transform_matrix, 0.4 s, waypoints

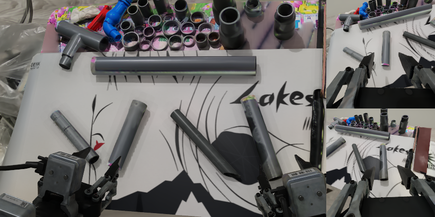R 407 -170 80, 79 -1 -62, -2 -100 -1, 50. L 500 77 90, 65 -35 -67, -55 -83 -9, 51. Camera 276 -103 705, 40 10 -91, -25 -94 -22
right matrix: 0.618 -0.019 0.786 0.407 -0.016 -1.000 -0.011 -0.170 0.786 -0.006 -0.618 0.080; gripper: 0.050
left matrix: 0.529 -0.547 0.648 0.500 -0.427 -0.832 -0.354 0.077 0.733 -0.090 -0.674 0.090; gripper: 0.051

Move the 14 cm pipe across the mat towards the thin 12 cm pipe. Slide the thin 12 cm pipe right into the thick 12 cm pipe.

right matrix: 0.643 -0.040 0.765 0.409 -0.021 -0.999 -0.035 -0.167 0.766 0.006 -0.643 0.078
left matrix: 0.550 -0.592 0.589 0.505 -0.495 -0.799 -0.342 0.070 0.673 -0.104 -0.732 0.085
